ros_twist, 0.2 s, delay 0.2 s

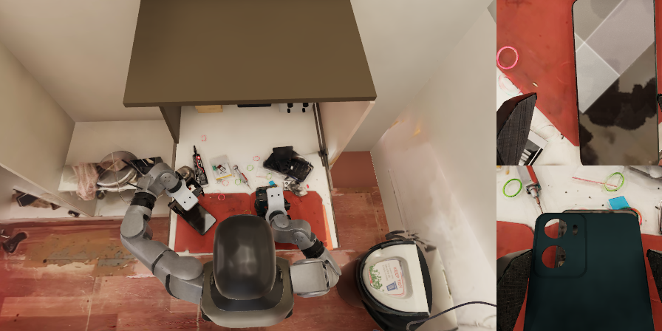R 264 -80 56, 75 14 -64, 13 -99 -6, 74. L 253 169 60, -24 -36 -90, -67 73 -11, 82. Camera -47 6 990, 42 -2 -90, -4 -100 1

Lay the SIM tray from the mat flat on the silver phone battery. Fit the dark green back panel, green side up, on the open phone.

right_twist: {linear: {x: -0.004, y: -0.001, z: -0.022}, angular: {x: -0.04, y: -0.03, z: -0.01}}
right_gripper: {position: 0.062}
left_twist: {linear: {x: 0.006, y: 0.018, z: -0.009}, angular: {x: 0.10, y: 0.06, z: 0.03}}
left_gripper: {position: 0.082}
